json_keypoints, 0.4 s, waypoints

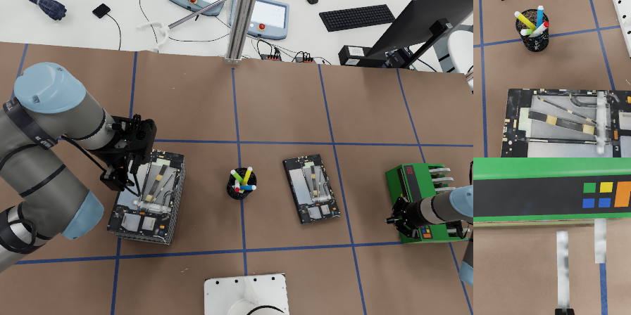R 264 -495 103, 0 -1 -100, -100 4 0, 8. L 390 308 304, -6 -25 -97, -98 19 1, 88. Camera 149 195 980, 36 -18 -92, -7 -98 17
{"right": {"points": [263.5, -494.0, 222.6, 278.1, -495.3, 102.7, 249.7, -494.2, 102.6]}, "left": {"points": [396.8, 338.5, 419.5, 337.3, 318.6, 303.9, 442.9, 298.2, 303.1]}}

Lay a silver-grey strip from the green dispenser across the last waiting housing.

{"right": {"points": [272.1, -464.1, 243.3, 281.3, -459.9, 123.3, 263.9, -469.8, 123.3]}, "left": {"points": [396.9, 338.7, 419.6, 337.3, 318.8, 304.0, 443.0, 298.5, 303.1]}}
